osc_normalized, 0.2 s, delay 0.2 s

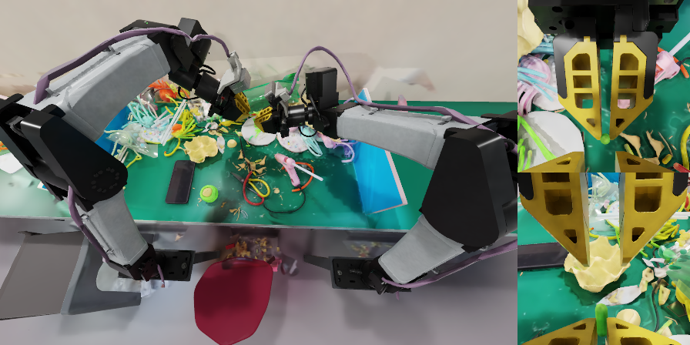R 393 18 176, 6 96 -27, 100 -6 -2, 5. L 398 53 209, -5 -79 -62, -100 6 1, 15. Camera 57 -3 550, 42 3 -91, 4 -100 -2

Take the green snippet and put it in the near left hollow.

[0.000, 0.000, 0.000, 0.000, 0.000, 0.000, 1.00, -0.014, -0.054, -0.052, 0.002, 0.005, 0.002, 0.69]
